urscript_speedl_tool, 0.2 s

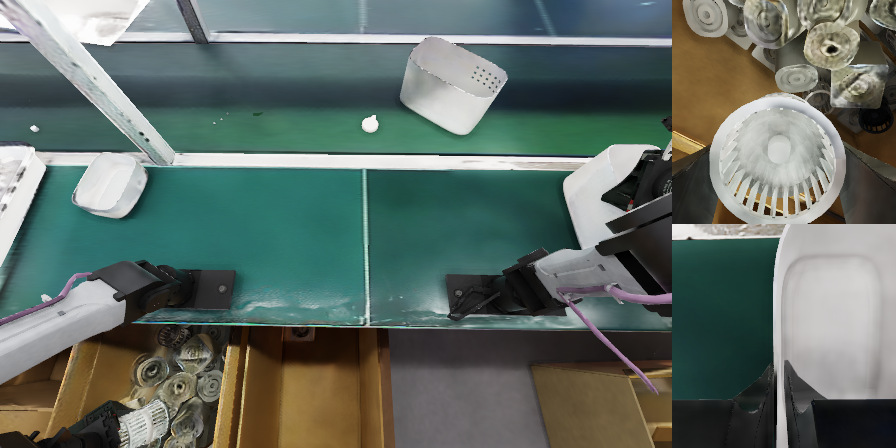R 506 462 250, 3 75 66, 100 0 -4, 5. L -441 720 -180, -9 98 -17, -60 8 80, 75. Camera 567, -1 92 39, 100 1 0

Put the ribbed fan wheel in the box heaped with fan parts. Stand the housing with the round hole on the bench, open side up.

speedl(in_tool([0.000, 0.000, 0.000, 0.00, 0.00, 0.00]), a=5) # right
rq_move(255) # right
speedl(in_tool([-0.030, 0.021, 0.102, 0.00, -0.04, -0.27]), a=5) # left
rq_move(73) # left
